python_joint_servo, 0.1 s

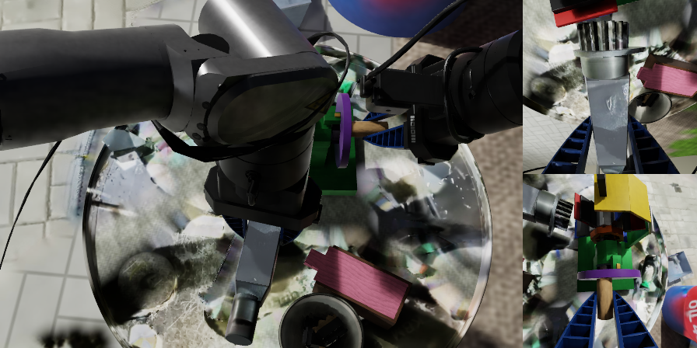R joints -68 -58 49 -85 84 -66 33, 484 -99 142, 18 53 -83, 98 1 22, 19. L joints -116 40 -103 -85 -52 -74 -138, 336 39 145, -21 0 -98, -17 -99 4, 41. Camera 126 34 797, 41 1 -91, 3 -100 0
right.servo_j([-1.188, -1.012, 0.860, -1.487, 1.471, -1.149, 0.570])
right.gripper.move(0.019)
left.servo_j([-2.027, 0.692, -1.805, -1.478, -0.907, -1.298, -2.401])
left.gripper.move(0.041)

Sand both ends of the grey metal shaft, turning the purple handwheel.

right.servo_j([-1.133, -1.035, 0.868, -1.561, 1.486, -1.117, 0.592])
right.gripper.move(0.014)
left.gripper.move(0.000)
